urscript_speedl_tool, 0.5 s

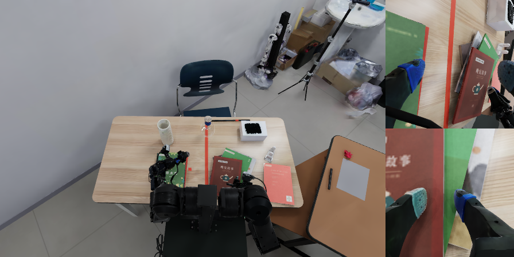R 245 1162 390, 9 62 78, 98 11 -19, 30. L -76 1085 493, 62 54 57, 64 -77 2, 83. Camera 1218, -2 85 53, 100 2 0

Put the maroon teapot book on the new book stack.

speedl(in_tool([-0.009, -0.005, 0.010, 0.00, 0.00, 0.00]), a=5) # right
rq_move(173) # right
speedl(in_tool([-0.056, 0.070, 0.063, -0.14, -0.09, -0.15]), a=5) # left
rq_move(30) # left
